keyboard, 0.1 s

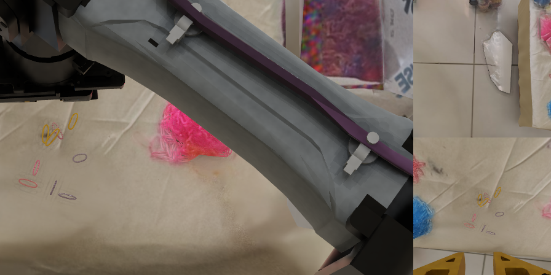R -37 655 215, -4 100 3, 99 4 9, 14. L -353 483 211, -2 88 48, 100 2 0, 93. Camera 790, 13 96 25, 99 -13 0

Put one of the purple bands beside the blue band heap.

R> d1 f2 w1 i1 x1
